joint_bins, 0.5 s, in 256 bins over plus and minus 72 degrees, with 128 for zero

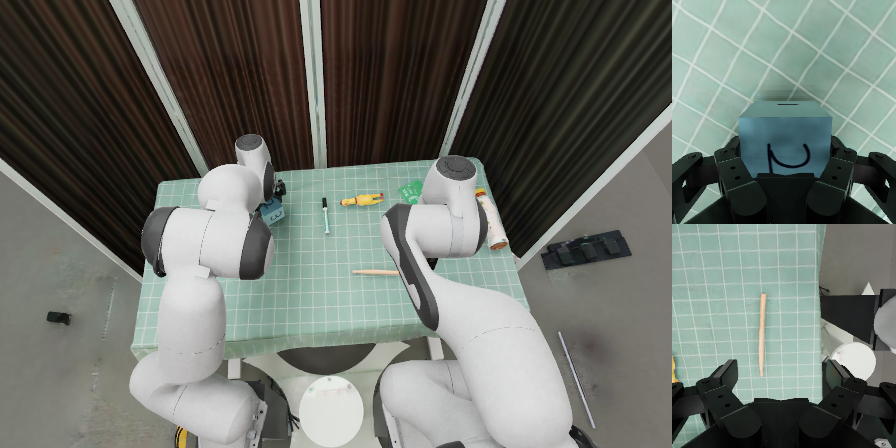R joints -1 -40 1 -155 1 114 45, 326 -251 293, -2 1 -100, -100 1 2, 85. L joints -25 31 19 -114 -16 143 -75, 606 181 61, 1 0 -100, 55 -83 0, 66. Camera -89 -41 1178, 49 0 -87, -2 -100 -1

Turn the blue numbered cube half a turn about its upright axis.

128 128 128 128 128 128 128 255 119 132 137 129 117 128 77 78
